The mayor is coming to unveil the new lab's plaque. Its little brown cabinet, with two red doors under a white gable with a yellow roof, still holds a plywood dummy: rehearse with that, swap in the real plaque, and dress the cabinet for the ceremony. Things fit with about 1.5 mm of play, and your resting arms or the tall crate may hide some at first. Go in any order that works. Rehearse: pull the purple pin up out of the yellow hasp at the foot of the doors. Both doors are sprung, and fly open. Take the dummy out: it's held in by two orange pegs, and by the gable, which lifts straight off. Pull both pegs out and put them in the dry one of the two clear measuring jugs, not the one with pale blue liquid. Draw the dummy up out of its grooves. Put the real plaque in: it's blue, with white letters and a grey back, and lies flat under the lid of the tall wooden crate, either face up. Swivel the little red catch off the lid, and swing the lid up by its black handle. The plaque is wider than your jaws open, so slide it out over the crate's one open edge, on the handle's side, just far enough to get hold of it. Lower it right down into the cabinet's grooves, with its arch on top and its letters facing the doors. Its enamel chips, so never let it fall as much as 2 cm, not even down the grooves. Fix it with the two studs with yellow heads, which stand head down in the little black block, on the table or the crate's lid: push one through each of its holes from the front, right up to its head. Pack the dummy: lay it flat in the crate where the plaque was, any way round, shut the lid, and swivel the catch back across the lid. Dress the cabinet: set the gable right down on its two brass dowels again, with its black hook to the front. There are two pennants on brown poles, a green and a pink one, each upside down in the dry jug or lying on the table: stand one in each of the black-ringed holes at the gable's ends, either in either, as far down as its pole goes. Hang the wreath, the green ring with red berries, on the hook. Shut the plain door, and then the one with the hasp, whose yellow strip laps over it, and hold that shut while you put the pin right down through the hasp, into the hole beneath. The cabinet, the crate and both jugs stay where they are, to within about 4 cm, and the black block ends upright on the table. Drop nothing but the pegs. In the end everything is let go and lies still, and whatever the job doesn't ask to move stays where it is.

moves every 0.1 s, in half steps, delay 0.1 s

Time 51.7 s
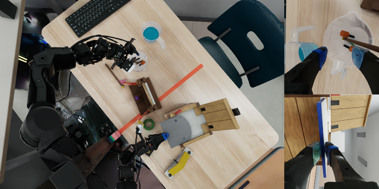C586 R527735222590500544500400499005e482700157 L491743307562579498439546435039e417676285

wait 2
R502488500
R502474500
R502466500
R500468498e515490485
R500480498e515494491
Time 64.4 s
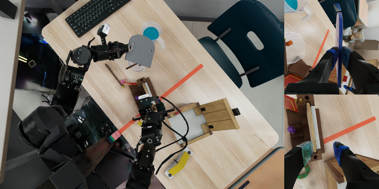C586 R509724259505582557593475526030e494701179 L489707309584547527552416483005e421704252

R486508511487492517500e535482522
R491508506488494513500e541480512
R495510503488494511500
R491512506486494513500
R493510505490494510500e529480511 Le511502496
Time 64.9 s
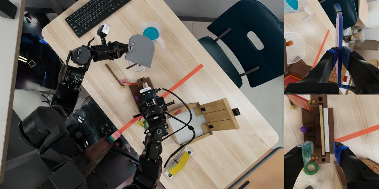C586 R506726261491586550594490533030e500697184 L489707309584547527552416484005e421704251

R491506506494494509500e534478507 Le511502496
R496510501489496508500
R496506501493498505500 L502496502
hold
hold
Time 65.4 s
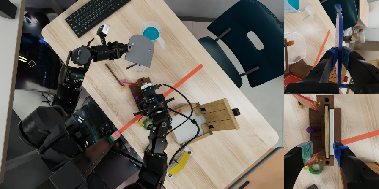C586 R505727262483588544593499537030e504694187 L488707309584547527552416484005e422704251

hold
hold
hold
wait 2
R502520502
R505538503500498500500
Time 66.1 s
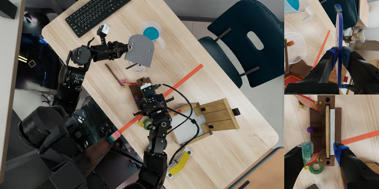C586 R504727262483588544593499537030e505694188 L488707309584547527552416484005e423704251

R503544505
R497542507e516488499
R494536509e519486502
R504534507
R505520505500502498470
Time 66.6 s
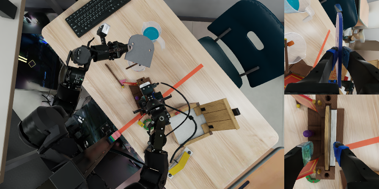C586 R504737264482588544592500539030e506693188 L488707309584547527552416484005e423704251

R498506502500500500470
R498500502500500502485
hold
hold
hold
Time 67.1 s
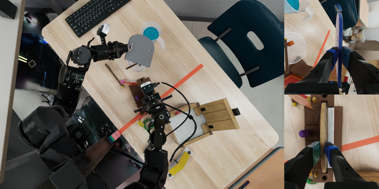C586 R504739265482589543592500538005e506693189 L488707309584547527552416484005e423704251

R500476500
R500454500
R498438502
R498436502e531474500
R498434502e535468501
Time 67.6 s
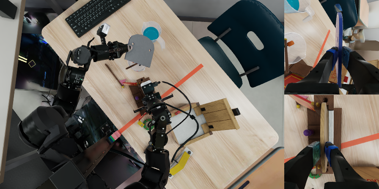C586 R504729265482589543593501538005e508691190 L488707309584547527552416484005e423704251

R500436502
R500442502
R498442500
R500464502e523474502
R505486503e518480496
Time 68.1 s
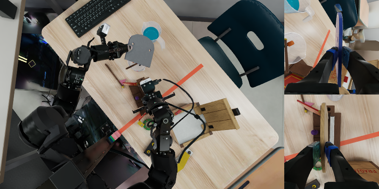C586 R504716265481588543592501539005e513686191 L488707309584547527552416484005e423704251

R505502495
hold
hold
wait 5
R513490491505496495496 L502498498506502499496
R525480483510492490496 L503496495512506498496
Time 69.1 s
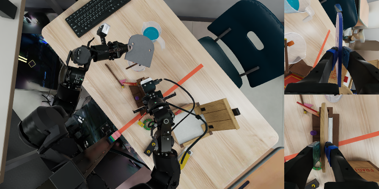C586 R505715264482588544592499539005e516683189 L489707309584547527552416483005e423704251

R535468469515490485496 L503496493518508498496
R537458462519490482496e531470433 L504496491520510498496
R533462463517492484496e528466435 L504496491518508498496
R528462458513494483496 L504498491518508498496
R519460451513492481496 L508496488522510498496
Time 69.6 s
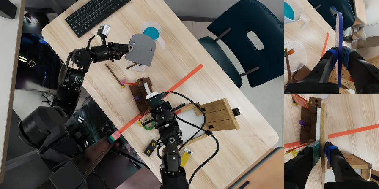C586 R514706254491584554588481544005e521678175 L489705309587539529548420464005e421705249

R520456447512492479496 L507498486522510498496
R512474469508496488496 L504500489512506500496
R510474467507496486496e503470455 L504500491514506499496
R513466453508494480496e497460435 L506494491522510498496
R520464445507496476496 L507498486522510498496
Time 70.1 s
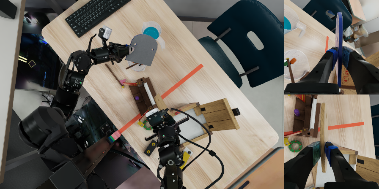C586 R517699244499580559583467546005e521672162 L491703308590533529544426449005e420705248

R517468454511492473496 L507498486526510497496
R522474455514492467496 L509496486532510496496
R523486463514494467496 L509496486534510497496
R519498472514492467496 L511496484534510497496
R518512480514494467496 L511496484534510495496
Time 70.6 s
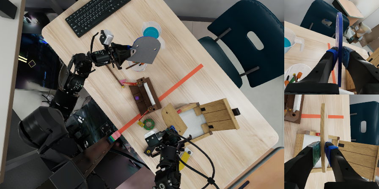C586 R523693233517571569567441545005e516663145 L493701306593521530537443426005e418705246

R519522484514498469496 L511498482534508495496
R514532489515498471496 L509498484534506497496
R512540487513500471496 L509496484534506495496
R509546486513502471496 L511494484534506495496e473494505
R511552486512504469496 L511496482534506495496e467490511
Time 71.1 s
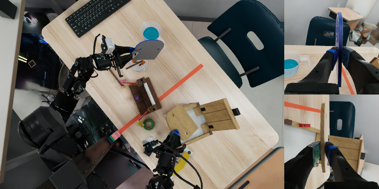C586 R528699230535552578544417535005e511659137 L495698303595507530531470410005e416705244

R509558482512506469496 L509500482536506499496
R505558483512508469496 L509500482534504497496
R504562479510508469496 L511494484534502495496e476492513
R504562477510508469496 L511494484534500495496e471488520
R505566475508512470496 L509500482536500497496
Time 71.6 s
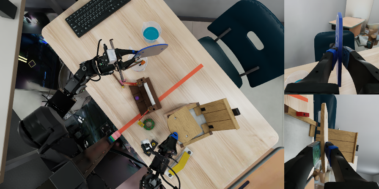C586 R530711226551527581517404521005e508668138 L498694300596492528528501404005e412703245

R504560477507512472496 L507500484532500496496
R501542484503506483496 L504502491518500498496
R503534485501506485496 L506498491520498498496
R504528487505506483496 L508494488528498497496e492496510
R500528490502504489496e472530503 L506496489520500496496e492496510
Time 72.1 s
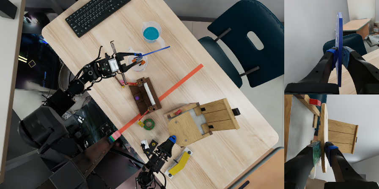C586 R531722222561511579498401515005e504679141 L499694298595483527531525408005e410703247

R501516494e479516498 L506496491526498497496
R504502497 L508492488534494495496
L510490488533494493496
L510490488533494493496
L508492490522496496496
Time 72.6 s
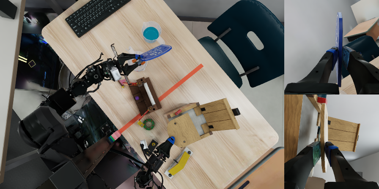C586 R530725221562509578496401515005e500682141 L500692296593473525536548420005e410702248

L508492490519496494496
L508490488527492493496
Re487506496 L508494488524494495496
Re485506495 L506494491518496496496
L505494495509498496496
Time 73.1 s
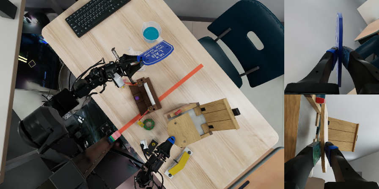C586 R530724221562508578496401514005e499683141 L502690294591465524542562434005e412703248

L503498495
L501498496
L501498496
L501498496
L501498496
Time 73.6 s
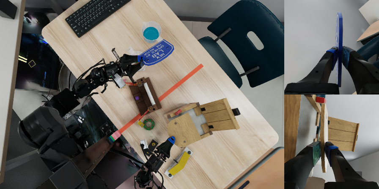C586 R530724221562508578496401514005e499683141 L502690294590464524543563435005e413703248

L501498496
hold
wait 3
R498514500500502498496
R496530501500506498496
R498536502
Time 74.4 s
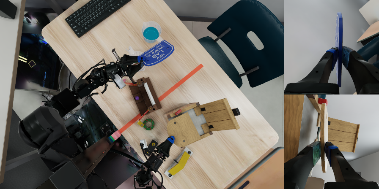C586 R530726221563508577495401515005e498684141 L502690293590463523543563435005e413703248

R498532502
R500520500
R496508509
R495502515504500501496e485514507
R494500513e485512505
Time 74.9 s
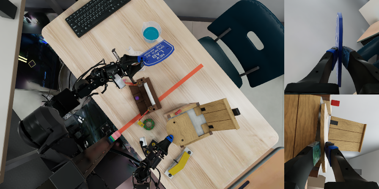C586 R529732222565508576495401515005e495689144 L502690293590463523543563435005e413703248

R500506502511500504496
R498510502518498507496
R498512502516498507496
R502510500513500504496
R499510496511500504496e407532512
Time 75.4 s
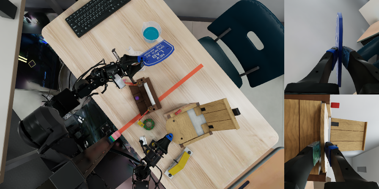C586 R530734223564503577500400504005e490693147 L502690293590463523543563435005e413703248

R497508496505500503496
hold
hold
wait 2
R500500500500500500520
R500500500500500500520
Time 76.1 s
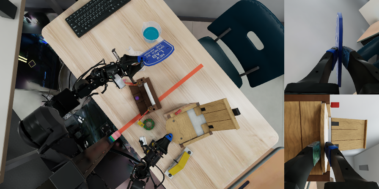C586 R529735223564501577501400500008e479696148 L502690293590463523543563435005e413703248

R500500500500500500513
hold
hold
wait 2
R484498479
R467498460
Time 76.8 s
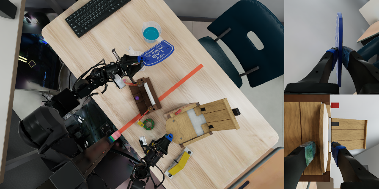C586 R529735222564501577501400500024e477696148 L502690293590463523543563435005e413703248

R470490443504504509477e413482483
R487472435507508515477e448466463
R499472455506506509490
R504462456509506516500
R513446442514510530500
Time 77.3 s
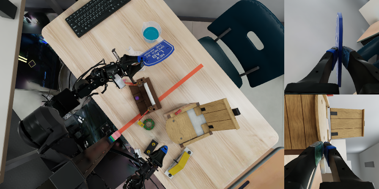C586 R524731209566504575510401496000e464690142 L502690293590463523543563435005e413703248

R513442442514510530500e475442454
R508446458516510529500e464452473
R508456468516516531500
R506464478516516529500
R504472489516518527500
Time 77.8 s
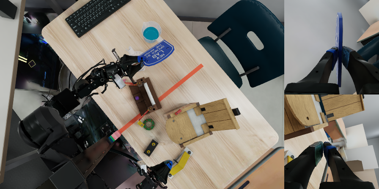C586 R527720197572515567537409480000e459678133 L502690293590463523543563435005e413703248

R503480495516518527500
R502486502516518527500e477496507
R501490504516520527500e476502511
R501492506518522529500
R500494508518522529500
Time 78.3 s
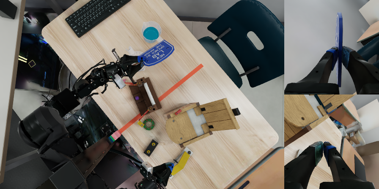C586 R528717196578526557553425461000e455676133 L502690293590463523543563435005e413703248

R500498508518520527500
R498498511520520527500
R498500511520520527500
R498500513520520529500
R498504511518520529500
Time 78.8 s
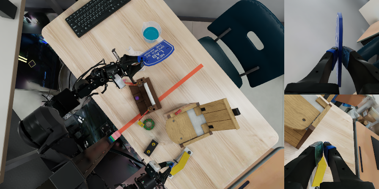C586 R528717196580539546560447440000e451678136 L502690293590463523543563435005e413703248

R496502513518518527500
R495506515518518529500
R494508520518518529500
R493514526516520529500
R490518531514520530500
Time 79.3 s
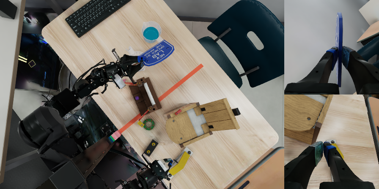C586 R527720199575554538558473423000e450684142 L502690293590463523543563435005e413703248

R488522541512520530500
R485526548511520533500
R484526554507516527500e533544544
R485528548504514522500e539536531
R487524539501510516500
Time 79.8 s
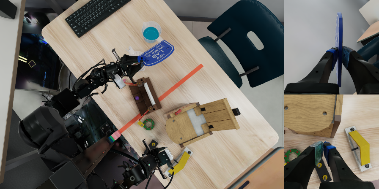C586 R523727209565570530547494412000e453695153 L502690293590463523543563435005e413703248

R489518529501508514500
R489514527502506512500
R492512522500504508500e521512512
R494512520499504506500e524510507
R495508517499502504500
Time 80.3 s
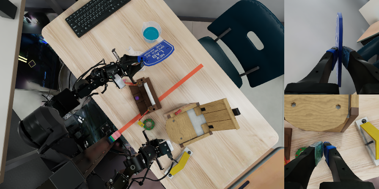C586 R521731216560576526541499409000e458699160 L502690293590463523543563435005e413703248

R493508514501502506500
R495508515501504506500
R495508515499504506500
R494506513
R495502507
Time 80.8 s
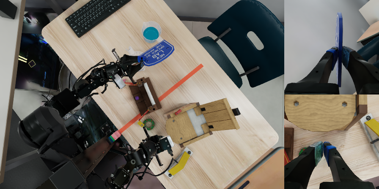C586 R521733218557578524539499408000e459701163 L502690293590463523543563435005e413703248

R497500505
R499500504
R499500504
R496500503
R496500503
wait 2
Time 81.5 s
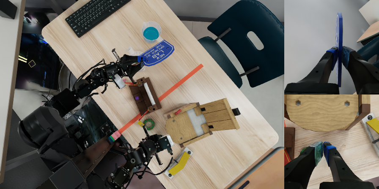C586 R520733219557579524539500408000e459701164 L502690293590463523543563435005e413703248

hold
R502504502
R505510503
R509512504
R511512504
R511512504
R511512502
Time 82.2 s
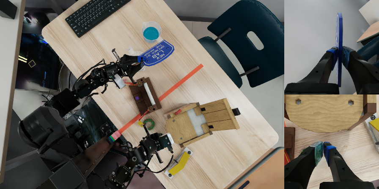C586 R521736220556579524539500408000e460701164 L502690293590463523543563435005e413703248

R508508500
R513502502
R517500503e518504500
R519500504e520504500
R516500501
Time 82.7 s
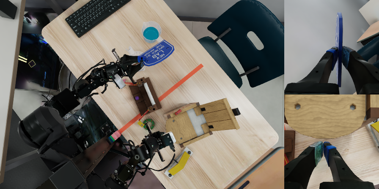C586 R523737222557579524539500408000e462702165 L502690293590463523543563435005e413703248

R513500502
R515500501
R517500503
R519498502
R519498502
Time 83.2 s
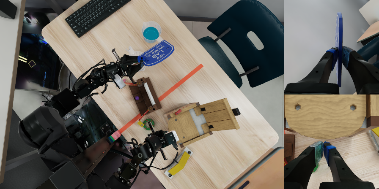C586 R526737223557579524539500408000e465703167 L502690293590463523543563435005e413703248

R516500501
R516500499
R516500501
R519498502
R519498502
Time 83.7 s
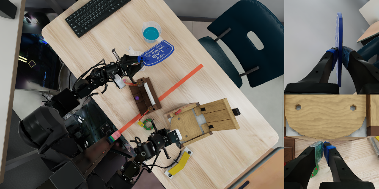C586 R529736225557579524539501408000e468704169 L502690293590463523543563435005e413703248

R514500499
R510500498
R500500500500500500500
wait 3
R498474492500500498540
R495450485500500498540
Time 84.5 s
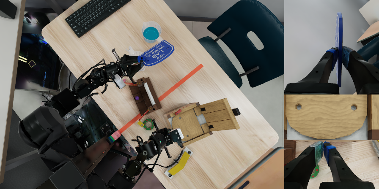C586 R530736225555580524539501408006e470704170 L502690293590463523543563435005e413703248

R530426498502500489538
R564420514501498484519
R589414525502498479506
R593418524502500481500
R591426529503502485500
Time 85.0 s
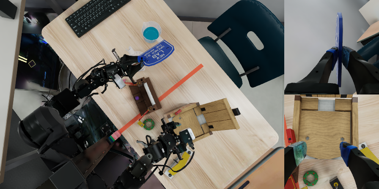C586 R544715228564572526540498408050e482703177 L502690293590463523543563435005e413703248

R592430533506504487500
R589432537507504493500
R587432540507502496500
R583428539501500506500e592438551
R580426535495500515500e596416552
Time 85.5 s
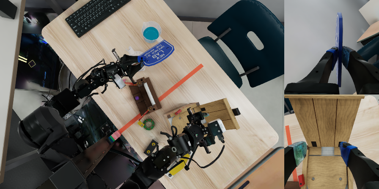C586 R565698239567568529539501408050e501694191 L502690293590463523543563435005e413703248

R574430526493502514500
R560446523491500516500
R532480508493500514500
R510496500
R500508498
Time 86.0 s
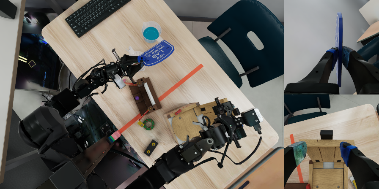C586 R578685244561575526539500408050e515678200 L502690293590463523543563435005e413703248

R500504498
hold
hold
R513514504
R526526507
R531534510
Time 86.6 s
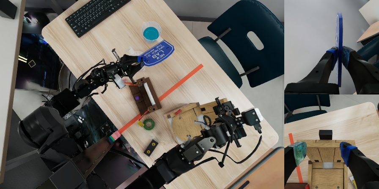C586 R579688244560576525539500408050e515678200 L502690293590463523543563435005e413703248

R529530513
R518532509
R509532504
R505520503500500500471e504502491
R500512500500500502471e504500491
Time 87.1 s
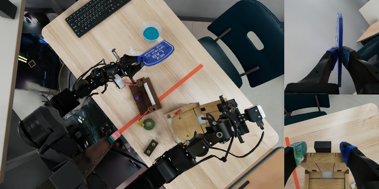C586 R584695246560576526539500408044e515677201 L502690293590463523543563435005e413703248

R503500495498502498484
R502498500500500498495
R502498500500500498494
R502498500500500498494
R474488491501500494505
R449478480504500491500
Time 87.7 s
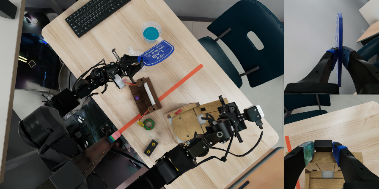C586 R583696246560576525539500408027e515678199 L502690293590463523543563435005e413703248

R458482484503498493500
R458488482503500493500
R442490477504500491500
R442490477504498491500e480534461
R442496475502498491500e476534462
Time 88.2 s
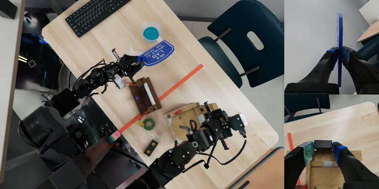C586 R571692241566570528538500408027e510688192 L502690293590463523543563435005e413703248

R436502474504500491500
R440504477504500491500
R442510475502498491500
R436518474505500493500e425542484
R442518477505500493500e431534481
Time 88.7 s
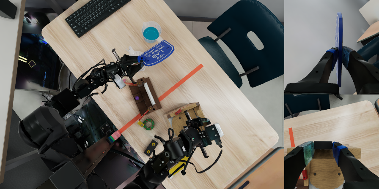C586 R557693234572563530538500408027e499697184 L502690293590463523543563435005e413703248

R447524478505500493500
R444532476504500491500
R449532478503500493500
R451538479503500493500
R453544479504500491500e414502446
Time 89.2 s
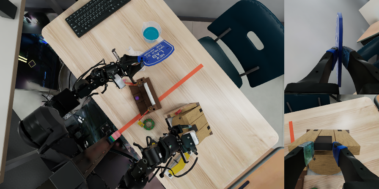C586 R542701229577555532538500408027e480703173 L502690293590463523543563435005e413703248

R455544480503500493500e419496453
R460550482503500493500
R462556483504500491500
R466556484503500493500
R471562487501500496500e441482481
